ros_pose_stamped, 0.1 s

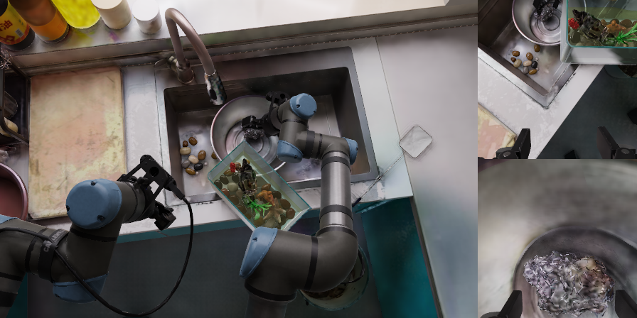R 819 -43 -155, -2 41 -91, 7 -91 -41, 88. L 461 125 293, 19 -12 -97, -53 -85 0, 68. Camera 362 -83 1216, 24 5 -97, 21 -98 0
right_pose: {position: {x: 0.8193, y: -0.0429, z: -0.1547}, orientation: {x: -0.977, y: -0.035, z: 0.002, w: 0.209}}
right_gripper: {position: 0.0876}
left_pose: {position: {x: 0.4606, y: 0.1251, z: 0.2934}, orientation: {x: 0.956, y: -0.272, z: 0.110, w: 0.030}}
left_gripper: {position: 0.0684}

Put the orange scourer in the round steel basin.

right_pose: {position: {x: 0.8020, y: -0.0929, z: -0.0622}, orientation: {x: -0.989, y: -0.113, z: 0.020, w: 0.092}}
right_gripper: {position: 0.0872}
left_pose: {position: {x: 0.4607, y: 0.1251, z: 0.2933}, orientation: {x: 0.956, y: -0.272, z: 0.109, w: 0.030}}
left_gripper: {position: 0.0681}
